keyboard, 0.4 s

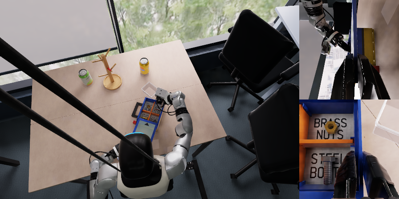R 31 978 489, -64 75 20, 32 1 95, 8. L -109 966 241, 85 5 52, -1 100 -6, 4. Camera 1041, -2 89 46, 100 2 0

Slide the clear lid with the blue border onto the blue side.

R> x8 L> d8 f4 w26 i2 x4
